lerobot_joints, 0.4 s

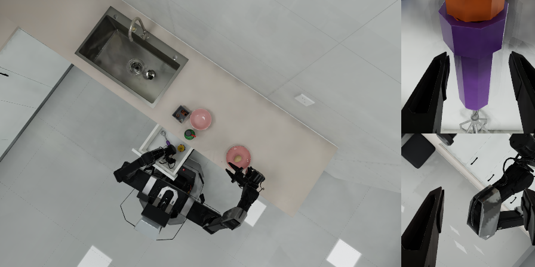R joints -4 122 -108 62 59 58, 396 -233 218, 22 84 -49, -73 -19 -66, 49. L joints -35 146 -39 -32 11 95, 292 177 -171, 30 1 -95, -77 59 -24, 39. Camera 422 -28 1478, 5 3 -100, 49 -87 0
{"right_j1.pos": -3.6, "right_j2.pos": 121.5, "right_j3.pos": -107.7, "right_j4.pos": 61.5, "right_j5.pos": 59.1, "right_j6.pos": 58.2, "right_grip.pos": 53, "left_j1.pos": -35.5, "left_j2.pos": 145.8, "left_j3.pos": -39.3, "left_j4.pos": -32.4, "left_j5.pos": 11.4, "left_j6.pos": 94.6, "left_grip.pos": 42}

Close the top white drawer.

{"right_j1.pos": -3.6, "right_j2.pos": 121.5, "right_j3.pos": -107.7, "right_j4.pos": 61.5, "right_j5.pos": 59.1, "right_j6.pos": 58.2, "right_grip.pos": 54, "left_j1.pos": -36.6, "left_j2.pos": 134.4, "left_j3.pos": -39.0, "left_j4.pos": -20.4, "left_j5.pos": 11.5, "left_j6.pos": 91.3, "left_grip.pos": 4}
